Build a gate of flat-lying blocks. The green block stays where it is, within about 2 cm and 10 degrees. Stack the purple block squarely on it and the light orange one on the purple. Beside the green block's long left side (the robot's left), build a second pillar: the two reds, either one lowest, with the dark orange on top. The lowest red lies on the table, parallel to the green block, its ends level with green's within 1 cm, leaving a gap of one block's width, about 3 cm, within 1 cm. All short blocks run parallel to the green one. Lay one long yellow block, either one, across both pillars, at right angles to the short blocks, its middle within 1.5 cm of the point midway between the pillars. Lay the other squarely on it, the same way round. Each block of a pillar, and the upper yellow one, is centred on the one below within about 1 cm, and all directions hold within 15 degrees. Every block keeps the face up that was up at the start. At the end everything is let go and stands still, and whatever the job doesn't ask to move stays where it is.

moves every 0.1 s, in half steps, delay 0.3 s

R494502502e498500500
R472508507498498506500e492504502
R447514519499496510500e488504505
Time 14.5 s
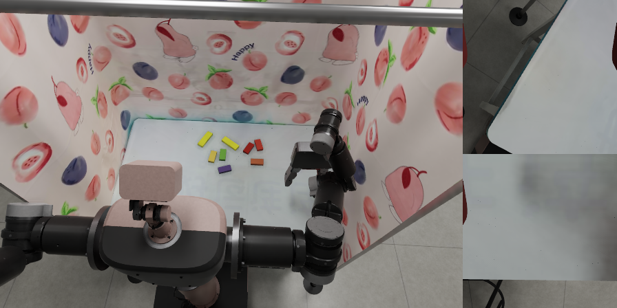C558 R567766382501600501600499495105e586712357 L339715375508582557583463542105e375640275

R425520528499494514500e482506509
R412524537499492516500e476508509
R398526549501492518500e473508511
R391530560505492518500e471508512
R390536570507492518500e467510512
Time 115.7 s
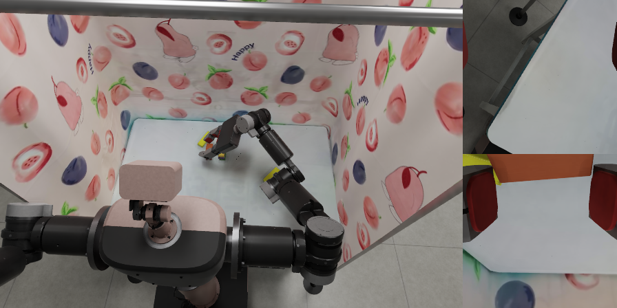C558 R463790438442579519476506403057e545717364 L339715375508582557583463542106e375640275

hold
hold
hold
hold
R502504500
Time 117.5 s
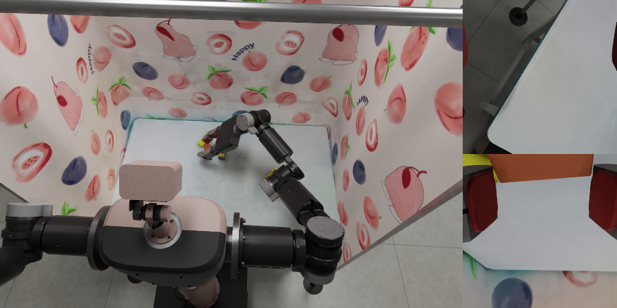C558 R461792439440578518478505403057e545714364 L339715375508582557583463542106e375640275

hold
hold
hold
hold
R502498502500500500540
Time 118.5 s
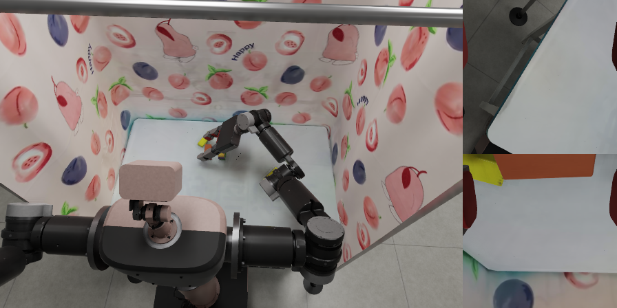C558 R462792439440578518478505403097e545713365 L339715375508582557583463542106e375640275

R533446488498508500500e548524497
R567442476494516500500e574546492
R579444474492516498500
R581446474490518499500
R579444476492518498500
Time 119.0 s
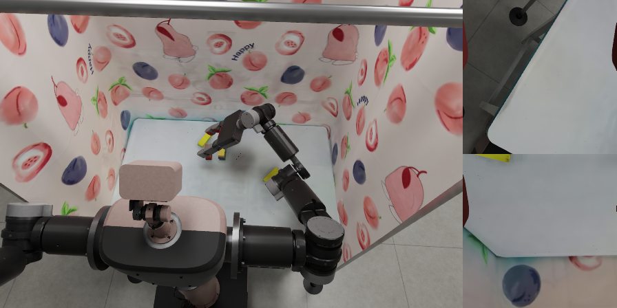C558 R467781438440578519473503404106e551714365 L339715375508582557583463542106e375640275

R579444476492518498500
R541466488496510500500
R512492499
hold
hold
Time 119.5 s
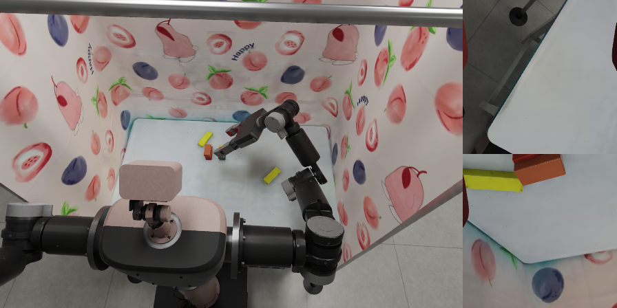C558 R487768430445581521458495410106e565717363 L339715375508582557583463542106e375640275

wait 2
R504504498e500504498
R520514493e502522492
R541528486502502498500e505544480
R563542481502508496500e508562468
R585554473500512496500e510572457
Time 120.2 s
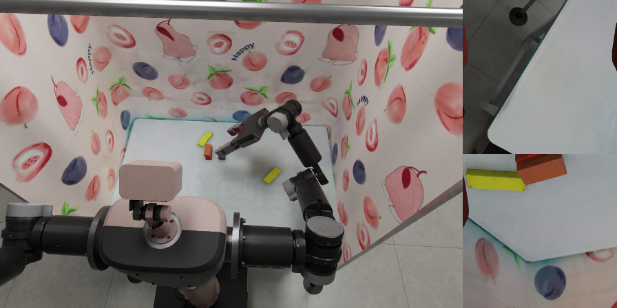C558 R488768430445581521458495410106e566719362 L339715375508582557583463542106e375640275

R606562466498516494500e511578445
R620568458498520492500e511578437
R631570449497524490500e508574431
R631568441495526490500e506564432
R613558440493524490500e507548440
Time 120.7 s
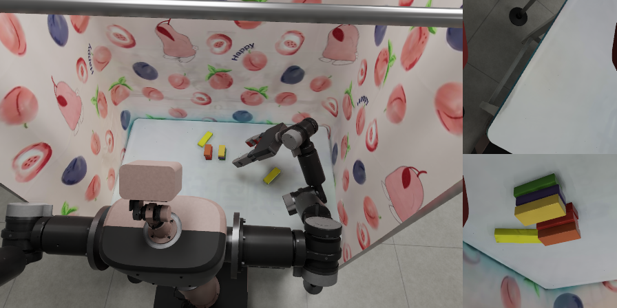C558 R511781423452583527448498414106e568735352 L339715375508582557583463542106e375640275

R589546445494520492500e506534454
R552526465496512494500e503520472
R519510485e501506490
hold
hold
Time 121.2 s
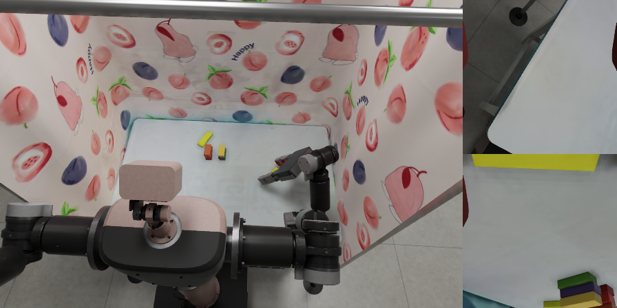C558 R540796408465588532432500427106e569749337 L339715375508582557583463542106e375640275

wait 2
R498504504
R496510504
R496510504
R496508502
R498508502500498500500
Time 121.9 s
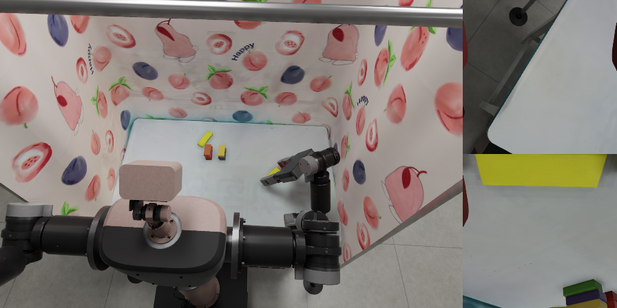C558 R542797408466588532431500428106e570750336 L339715375508582557583463542106e375640275

R498508504
R498506504e484502501
R498504502e480504501
R496504502
R498506502
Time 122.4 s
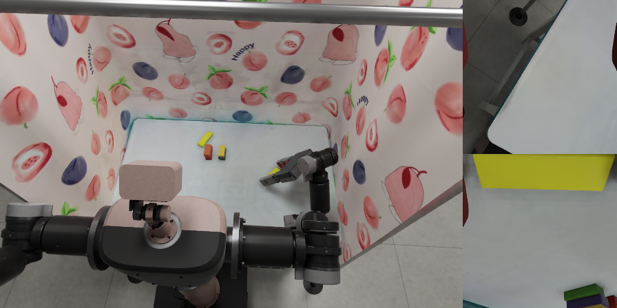C558 R541799409466588532431500427106e569751335 L339715375508582557583463542106e375640275

R498504500
R498504500
R498504502
R498504502
R500504502
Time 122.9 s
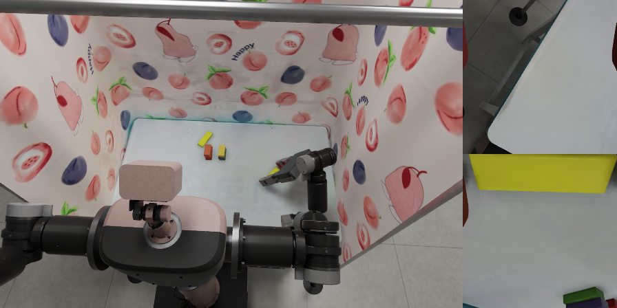C558 R540800410466588532431500427106e567751335 L339715375508582557583463542106e375640275

R500504502e484502501
R498504502e482502503
R496502502
R498504500
R500500500
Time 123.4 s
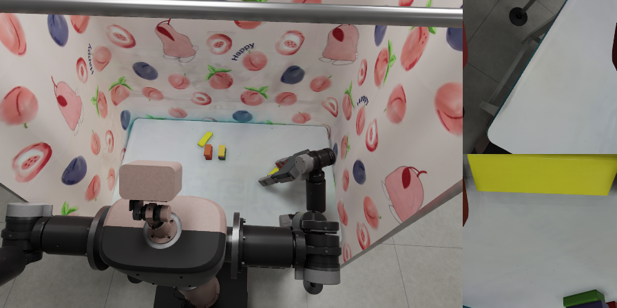C558 R540801410466589532432500427106e566751335 L339715375508582557583463542106e375640275

R500500500
hold
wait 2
R500500500500500500476
R500498500500500500476
R500498500500500500505
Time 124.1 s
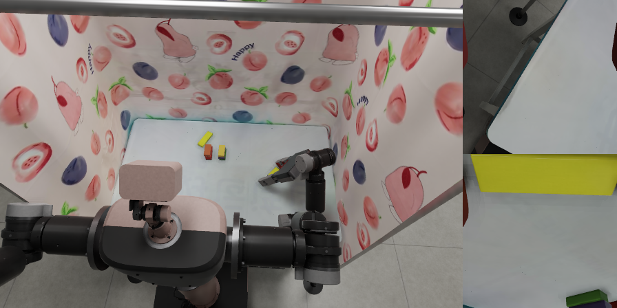C558 R540801411466588532431500427106e565751335 L339715375508582557583463542106e375640275

R500500500500500500509
R500500500500500500506
R500498500500500500508
R500500500500500500508
R500500500500500500506
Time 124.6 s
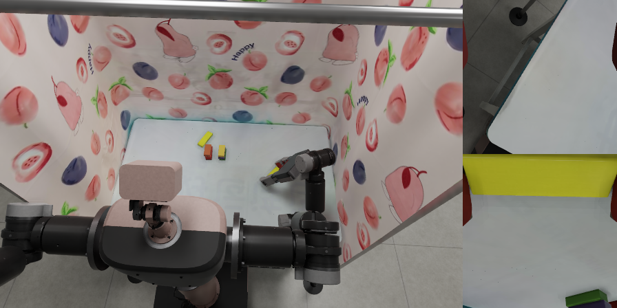C558 R540801411466588532431500428084e564751336 L339715375508582557583463542106e375640275

R500500500500500500507
R500500500500500500508
R498472500500500500506
R498446502500500500506
R465436522500512500507
R430434538500526500507
R414434539502528502507e408470541
R416434539502528502507e408464537
R449462521500514502507
R486490505500500500507
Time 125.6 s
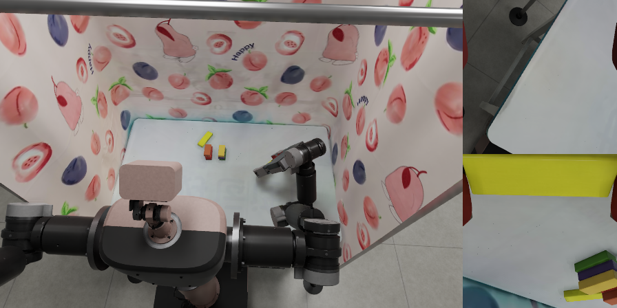C558 R531788415471589535422499438084e557746344 L339715375508582557583463542106e375640275

R502500500500500500506
R500500500500500500506
R500500500500500500507
R500500500500500500507
R494500502500502500507e498500500
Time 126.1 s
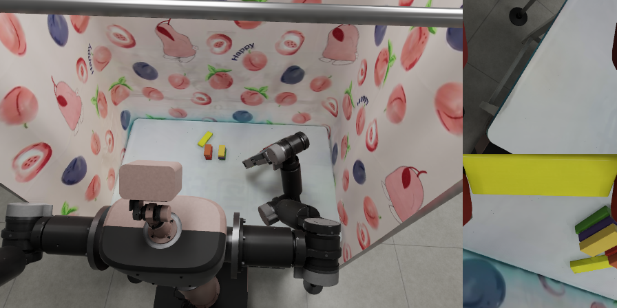C558 R522781419473588539417499444084e546741349 L339715375508582557583463542106e375640275

R480498507500502502506e494496502
R463498512496502502506e492490508
R443496517494504502507e489482515
R429496520494506502507e483478517
R419498518494508502506e481476517
R413500519494510502507e479470519
R411504517492512500508e475464521
